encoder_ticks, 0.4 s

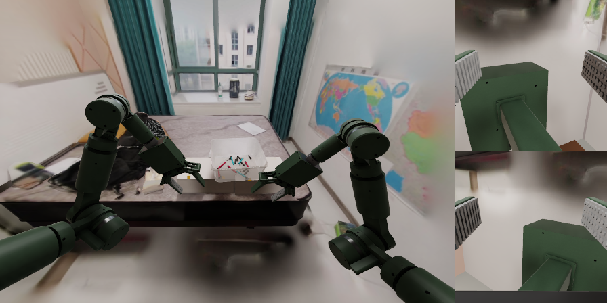R joints 158 -99 67 91 55 -120 -116, 498 -127 324, 13 53 -84, 4 -85 -53, 85. L joints -147 -102 118 -98 -48 125 -67, 508 128 349, 7 -42 -90, -1 -91 42, 85. Torso joints 0. Base. Head 0 34. Camera 109 1 773, 84 0 -55, 0 -100 0
3845,924,2811,3084,2668,681,733,85,377,889,3395,927,1500,3473,1289,85,0,0,0,2048,2048,2431

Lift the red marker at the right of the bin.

3845,924,2811,3084,2668,681,733,85,377,889,3395,927,1500,3473,1289,85,0,20,-4,2048,2048,2431
